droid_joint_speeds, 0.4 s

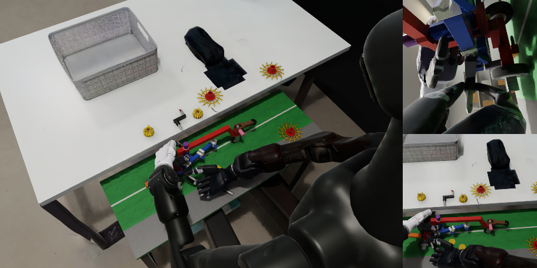R joints -43 1 76 38 141 8 -16, 399 181 -46, 56 81 17, -12 29 -95, 13, tips 0 92 166, -1 128 182, -14 93 121, -32 100 124, -51 106 119. L joints -21 18 -6 7 36 11 -38, 467 147 -30, 0 -71 -71, 100 -1 1, 20, tips -3 102 162, -4 146 168, 12 111 112, 28 109 113, 48 110 110. Camera -14 345 882, 48 -26 -84, -47 -88 0

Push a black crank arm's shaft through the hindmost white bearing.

[-0.12, 0.06, 0.21, -0.23, -0.27, -0.54, -0.54, 1.00, 0.000, 0.000, 0.000, 0.000, 0.000, 0.000, 0.000, 0.000, 0.000, 0.000, 0.000, 0.000, 0.000, 0.000, 0.000, 0.00, 0.00, 0.00, 0.00, 0.00, 0.00, 0.00, 1.00, 0.000, 0.000, 0.000, 0.000, 0.000, 0.000, 0.000, 0.000, 0.000, 0.000, 0.000, 0.000, 0.000, 0.000, 0.000]
